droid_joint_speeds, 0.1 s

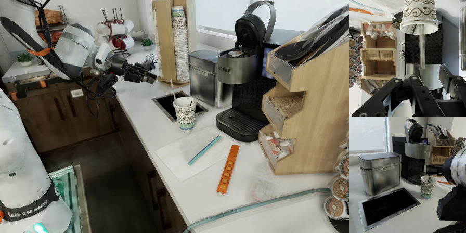R joints 12 -10 38 -144 -73 114 131, 447 214 218, 75 -53 -39, 57 82 -1, 34. Camera 204 -545 500, 34 80 -50, 90 -43 -9

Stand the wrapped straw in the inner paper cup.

[-0.03, 0.00, 0.02, 0.00, 0.00, 0.00, 0.00, 0.62]
